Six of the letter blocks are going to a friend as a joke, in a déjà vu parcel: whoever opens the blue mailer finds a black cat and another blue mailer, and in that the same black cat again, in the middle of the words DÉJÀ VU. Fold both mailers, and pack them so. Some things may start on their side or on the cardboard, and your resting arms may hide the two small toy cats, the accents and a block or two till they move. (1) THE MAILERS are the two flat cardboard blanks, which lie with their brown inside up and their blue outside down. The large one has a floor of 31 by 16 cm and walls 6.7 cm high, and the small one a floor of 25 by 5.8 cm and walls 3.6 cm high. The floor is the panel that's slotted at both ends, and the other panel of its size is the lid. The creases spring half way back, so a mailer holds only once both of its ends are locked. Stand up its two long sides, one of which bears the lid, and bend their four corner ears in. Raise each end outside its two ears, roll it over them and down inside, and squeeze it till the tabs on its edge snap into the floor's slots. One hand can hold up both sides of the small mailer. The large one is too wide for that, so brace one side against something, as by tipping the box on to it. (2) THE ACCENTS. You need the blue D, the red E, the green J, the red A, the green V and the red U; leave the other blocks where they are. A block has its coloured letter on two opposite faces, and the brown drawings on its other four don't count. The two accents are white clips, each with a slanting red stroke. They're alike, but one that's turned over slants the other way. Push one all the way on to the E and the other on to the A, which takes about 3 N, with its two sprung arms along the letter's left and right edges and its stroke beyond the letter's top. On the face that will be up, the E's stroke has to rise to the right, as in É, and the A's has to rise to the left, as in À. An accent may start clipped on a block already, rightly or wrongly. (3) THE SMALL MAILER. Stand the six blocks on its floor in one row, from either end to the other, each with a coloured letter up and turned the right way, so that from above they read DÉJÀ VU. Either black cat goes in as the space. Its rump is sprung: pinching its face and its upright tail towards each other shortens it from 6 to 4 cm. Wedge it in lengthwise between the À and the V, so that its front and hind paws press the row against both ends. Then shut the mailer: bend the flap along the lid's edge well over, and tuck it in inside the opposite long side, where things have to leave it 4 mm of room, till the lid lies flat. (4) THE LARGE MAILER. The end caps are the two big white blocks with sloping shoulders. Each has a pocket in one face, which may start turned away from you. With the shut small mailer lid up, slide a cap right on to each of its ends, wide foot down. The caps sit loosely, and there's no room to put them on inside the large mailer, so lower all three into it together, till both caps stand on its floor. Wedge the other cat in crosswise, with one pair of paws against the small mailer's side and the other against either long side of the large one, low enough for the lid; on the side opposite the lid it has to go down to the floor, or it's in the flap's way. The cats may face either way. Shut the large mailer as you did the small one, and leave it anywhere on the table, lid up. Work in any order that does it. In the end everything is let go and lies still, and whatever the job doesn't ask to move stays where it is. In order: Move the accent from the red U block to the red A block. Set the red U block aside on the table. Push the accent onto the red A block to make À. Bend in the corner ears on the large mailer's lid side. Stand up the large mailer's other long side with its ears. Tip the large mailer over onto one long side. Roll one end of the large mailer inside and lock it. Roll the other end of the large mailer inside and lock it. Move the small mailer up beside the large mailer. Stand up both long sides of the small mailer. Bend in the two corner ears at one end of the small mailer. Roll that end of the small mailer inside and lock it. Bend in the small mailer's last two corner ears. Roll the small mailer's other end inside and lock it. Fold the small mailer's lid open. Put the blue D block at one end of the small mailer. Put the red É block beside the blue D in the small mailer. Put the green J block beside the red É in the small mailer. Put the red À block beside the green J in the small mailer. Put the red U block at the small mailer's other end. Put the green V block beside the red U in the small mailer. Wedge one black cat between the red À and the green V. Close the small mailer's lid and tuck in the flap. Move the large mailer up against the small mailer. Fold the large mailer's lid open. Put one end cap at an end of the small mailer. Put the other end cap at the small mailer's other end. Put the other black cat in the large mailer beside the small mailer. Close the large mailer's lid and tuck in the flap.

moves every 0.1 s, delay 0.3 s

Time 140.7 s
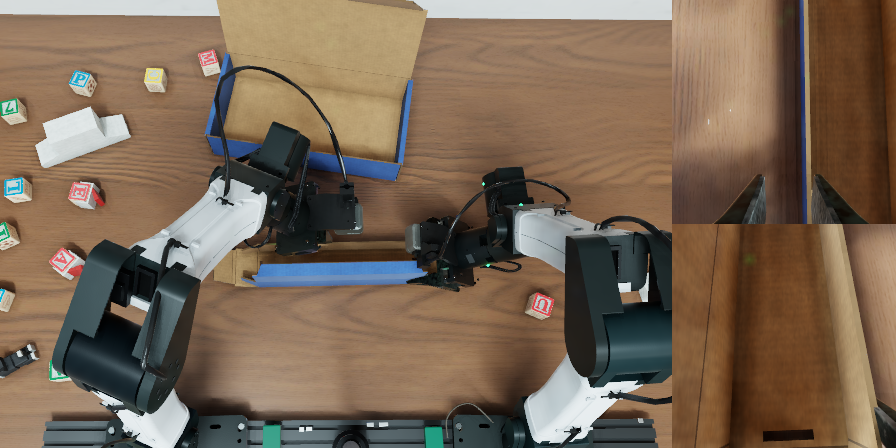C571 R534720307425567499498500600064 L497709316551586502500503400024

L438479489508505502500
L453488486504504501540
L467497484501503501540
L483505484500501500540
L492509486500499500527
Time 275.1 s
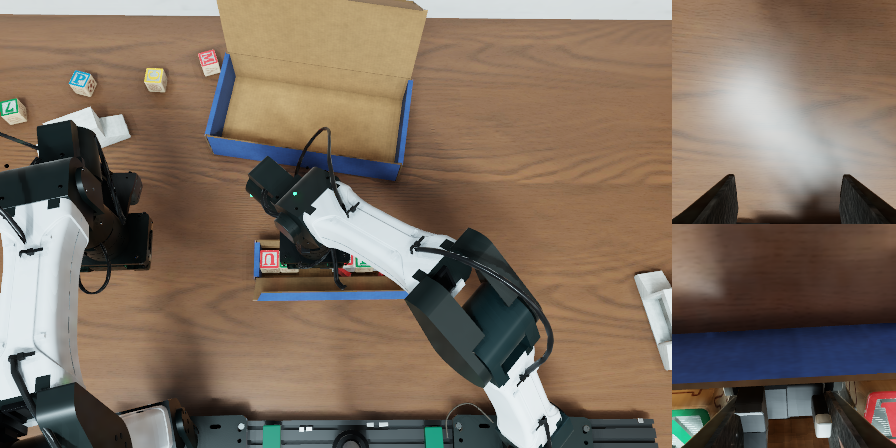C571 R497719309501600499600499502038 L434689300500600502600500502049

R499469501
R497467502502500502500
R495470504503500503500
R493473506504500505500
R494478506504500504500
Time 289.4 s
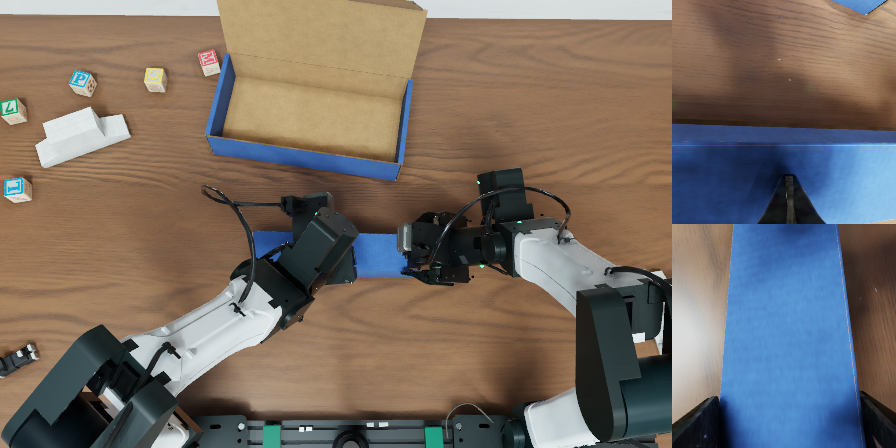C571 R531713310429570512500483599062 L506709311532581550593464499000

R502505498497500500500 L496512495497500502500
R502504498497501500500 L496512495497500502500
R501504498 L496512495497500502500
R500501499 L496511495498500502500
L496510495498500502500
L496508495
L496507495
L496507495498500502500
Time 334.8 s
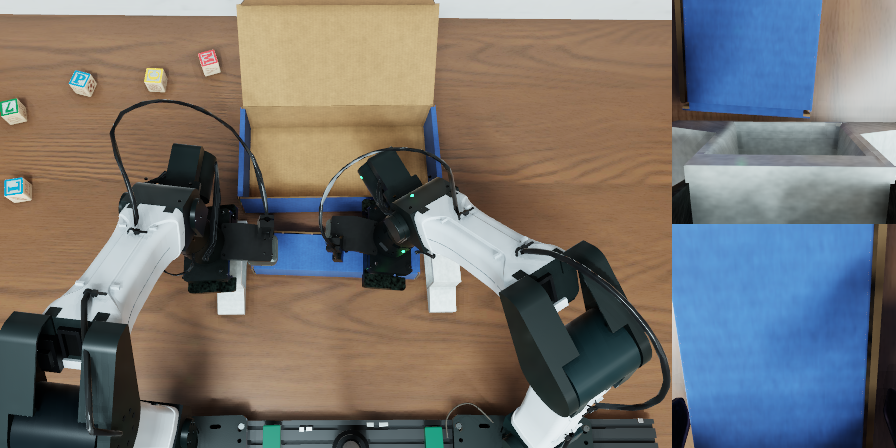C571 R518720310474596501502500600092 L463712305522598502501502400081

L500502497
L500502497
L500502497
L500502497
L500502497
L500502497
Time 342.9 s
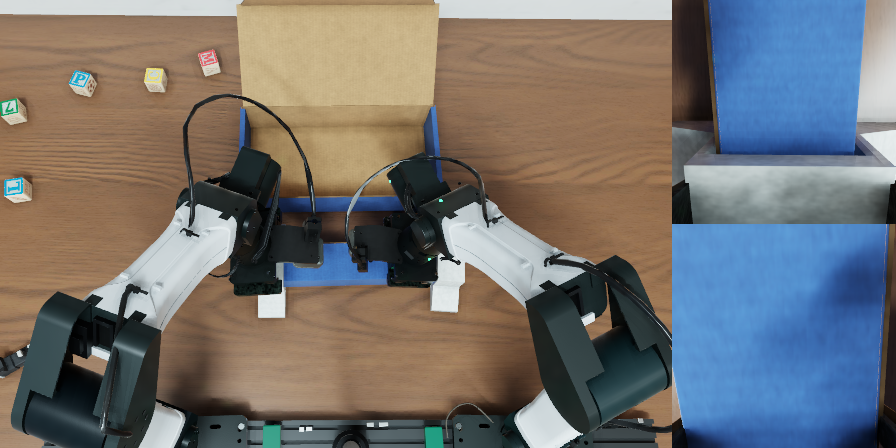C571 R526719307474597499497500600062 L480712304522598501501500400081

R493465511506497502500
R493451513506497502500
R495447512506497502500
R512461505503496498500
R526474501502494495500
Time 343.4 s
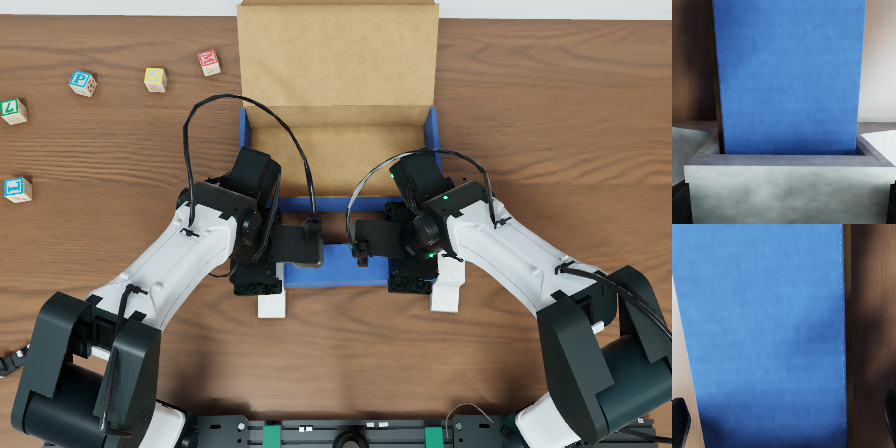C571 R525710309472596503499496600092 L480712304522598501501500400081

R543481502502493492500
R552482505504491490500
R549490502502492490500
R541499495498492490500
R524511493497494493500
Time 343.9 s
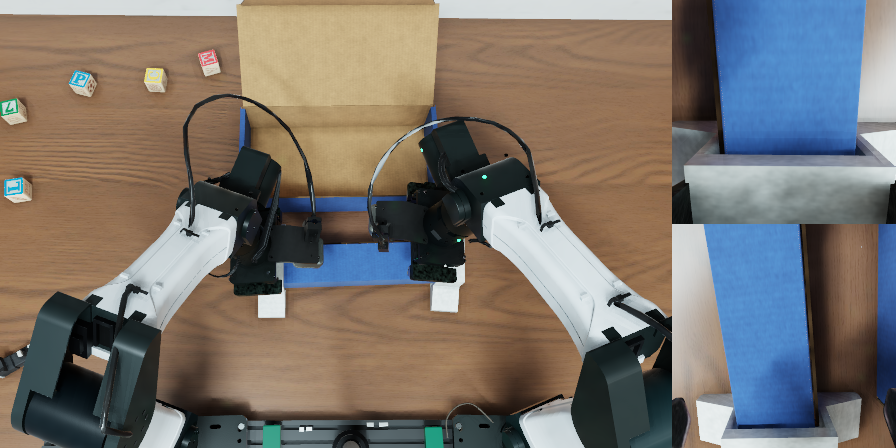C571 R537697309475597504502497600092 L480712304522598501501500400081

R512518495497495495500
R506518494497495496500
R505514494497496496500
R505511495497496496500
R505510496497496496500
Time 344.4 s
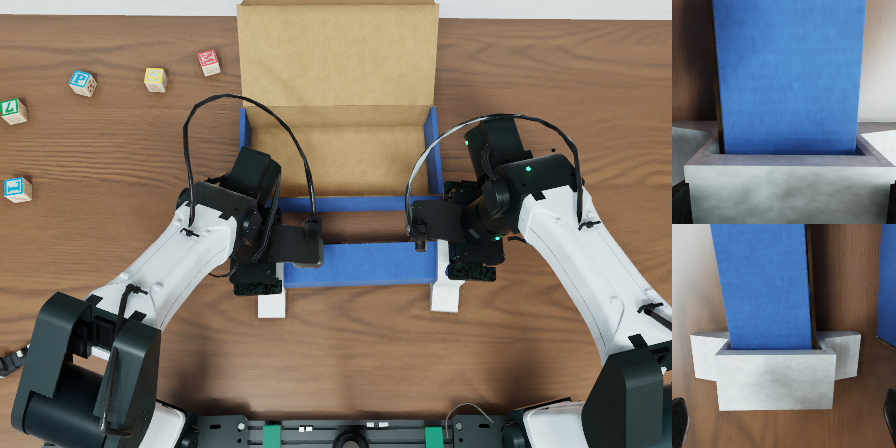C571 R546698308480598503501497600092 L480712304522598501501500400081

R505510496497496496500
R505510496497496496500
R504510495497496497500
R503508496497497498500
R501505497498498499500
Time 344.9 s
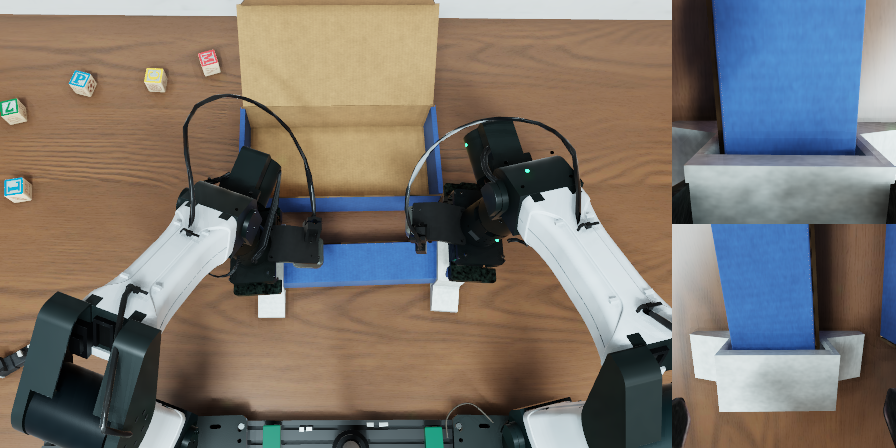C571 R546698308481598502500498600092 L480712304522598501501500400081

R500502499
hold
hold
hold
hold
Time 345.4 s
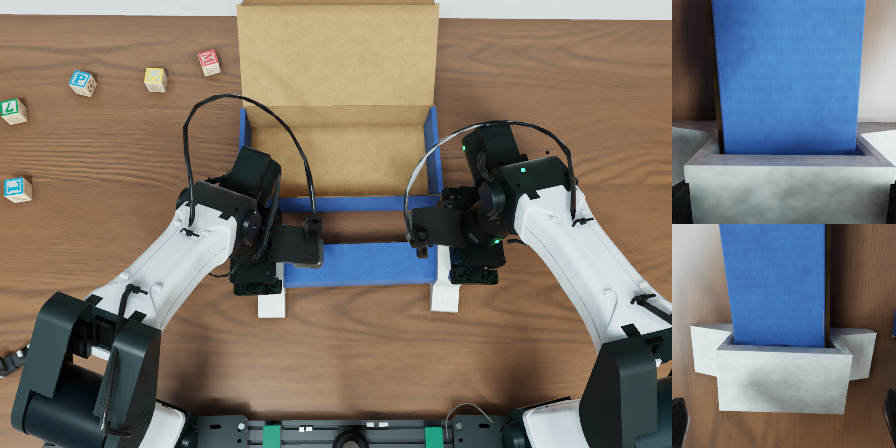C571 R547701308482598500497500600092 L480712304522598501501500400081

R505504497500507500500
R509509494500513500500
R506517494500510500500
R500518498500505500500
R496515502
R495516502
R497515503501502500500
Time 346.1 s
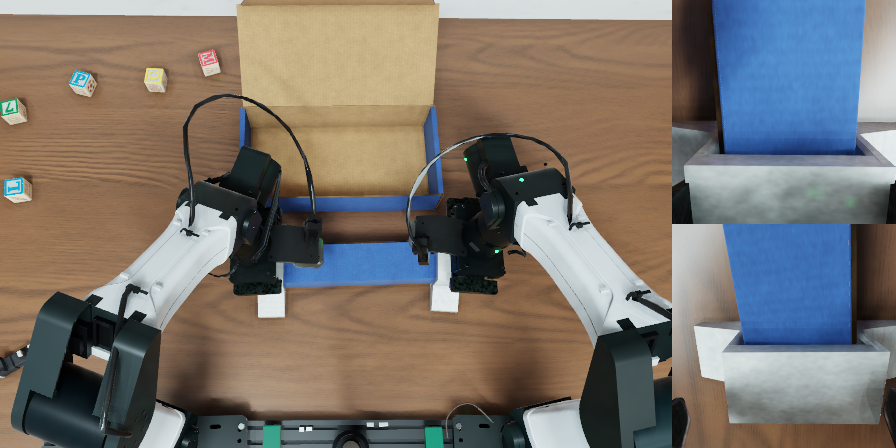C571 R549707305483599498503502600092 L480712304521598501501501400081

R499515502
R498508504
R498505505
R498503504
R498501503
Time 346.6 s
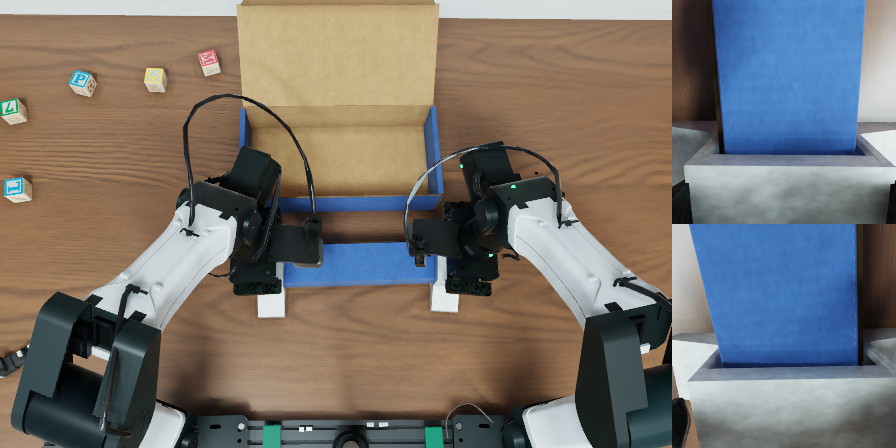C571 R549712306483599499504501600092 L480712304521598501501501400081

R498499503
R498499503
R498499503
R498499503
R498499502
R498500502
R498500501
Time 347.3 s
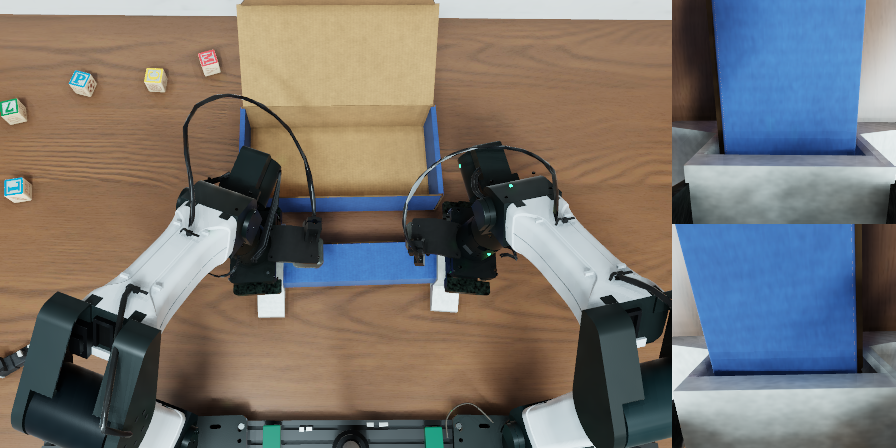C571 R549713307483599499505501600092 L480712304521598501501501400081

hold
hold
hold
hold
R500499500501500500476
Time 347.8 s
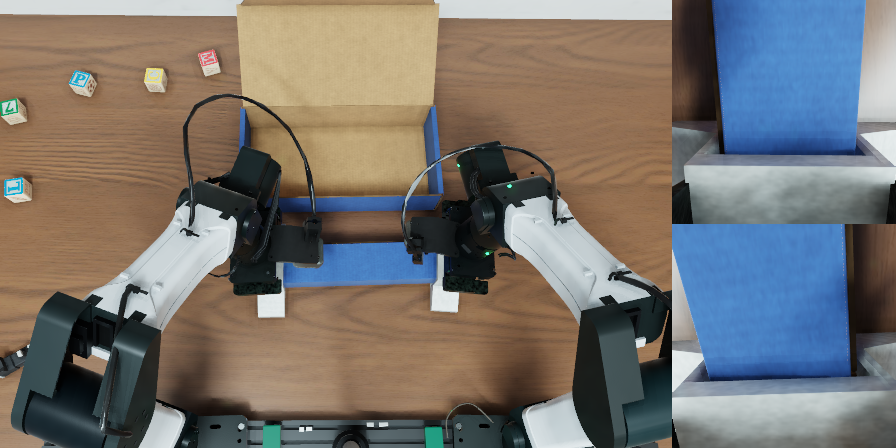C571 R548713307483599500505501600092 L480712304521598501501501400081

R500499500501500500476
R494495505502499501488 L499499502500499500490
R488491510504497501489 L497498504
R486491509504495501489 L501498503
R486492508503494502490 L507500500
R488492509503495502490 L510501497
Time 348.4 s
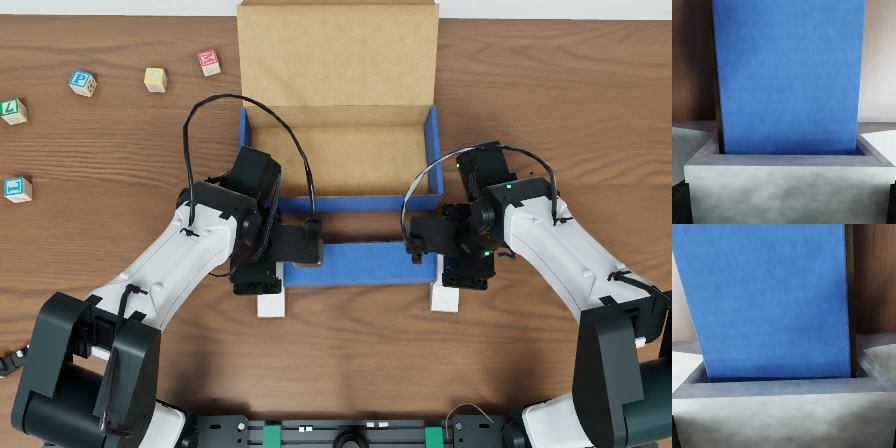C571 R548713307484599501504500600081 L479711305521598502501501400081

R489492509502495502490 L511501498498499498490
R492495504501496502490 L511501497498500497490
R495498499499497502490 L509502497498501497490
R496498498499497502490 L508502496497502497490
R496498498499497502490 L508502496497502497490
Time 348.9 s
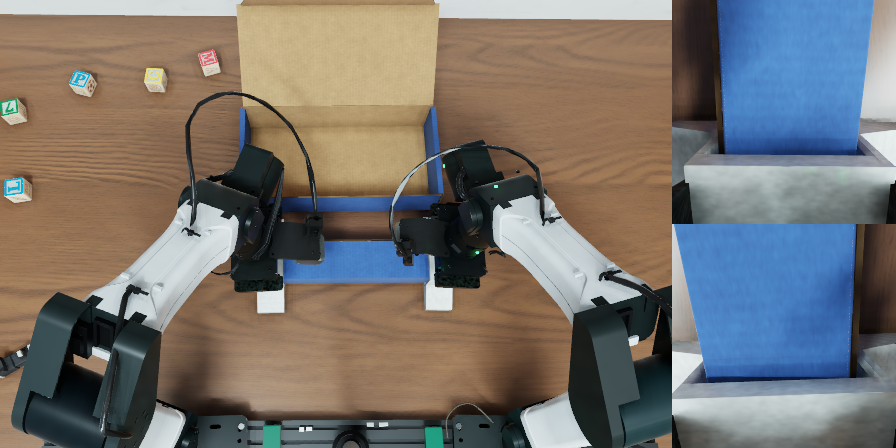C571 R545713308484599501500499600081 L480711306519598503502503400081

R496498498499497502490 L508502497498502497490
R496498498499497502490 L509502497498502497490
R496498498499498502490 L508501496498501497490
R496498499 L507501497498501497490
R496498500 L505500498498500497490
R496498501 L503500499
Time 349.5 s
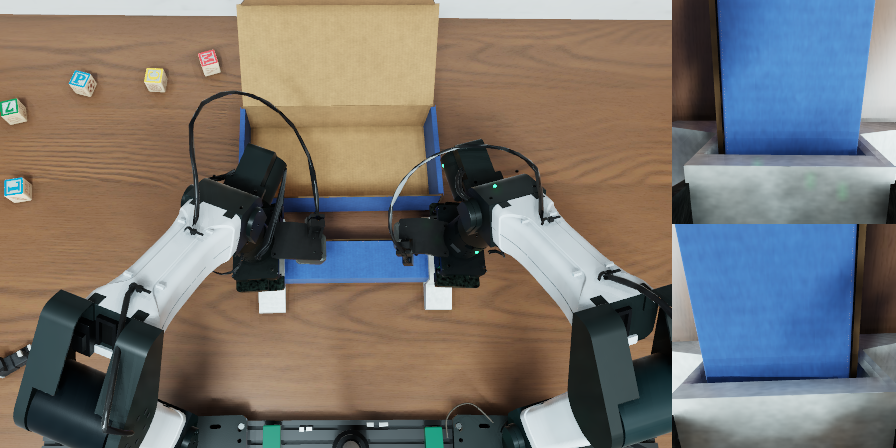C571 R545713308484599501499499600081 L480711306519598502502502400081

R496498501 L503499499
R496498502 L503499499
R496498502 L502499500
R496498502 L502499500
R496498502 L502499500
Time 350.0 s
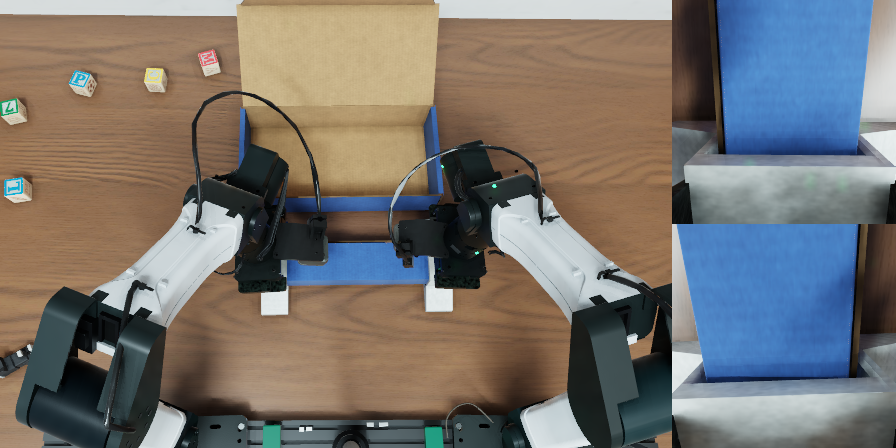C571 R545713307484599499498500600081 L481712305520598501501500400081

R497498501 L502499500
R497498501 L502499500
R497498501 L502499500
R497498501
R497498501 L502499500
R497499501 L502499500
R498499501 L502499500
R498499501 L502499500
R498499500 L502499500
L502499500
hold
R499482505503500501490 L503482504503501498490
R499464510506501502490 L505464508506501497490
R499448512508501503490 L505447509507500497490
R500437512509501503490 L505436510509500497490
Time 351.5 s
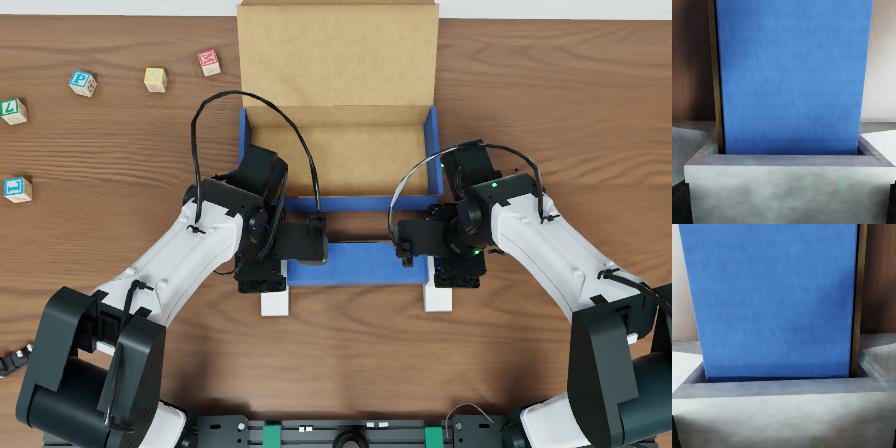C571 R544712307484599498498501600081 L481711305521598500502499400081

R500441512506501502490 L501441512506500498490
R500450513503501501490 L497450513503499499490
R498468524 L493468524502500500490
R498483533 L490483534502501501490
R497498543501501499490 L489498544502502502490
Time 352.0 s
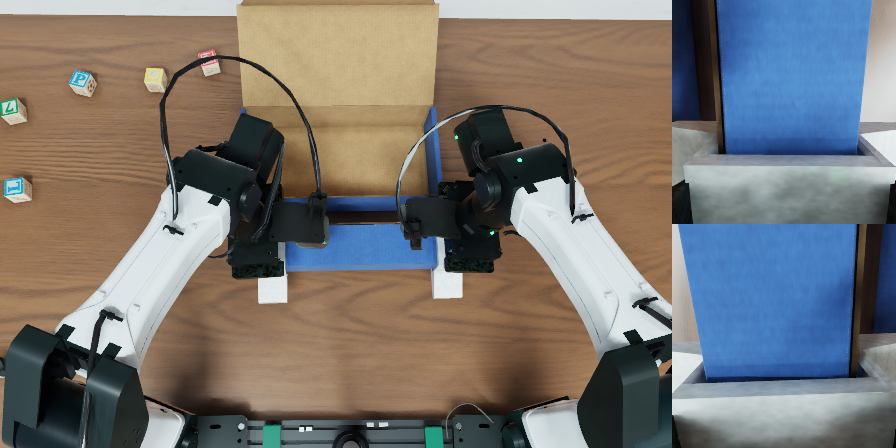C571 R545691310483599502498498600081 L481690308522598503502503400081

R497504546501501499490 L489504546501503502490
R497503551503501499490 L489504550503503502490
R497502552503501499490 L490503551504503502490
R498502553504501498490 L490503551504502502490
R498503553504501498490 L489503551504502502490
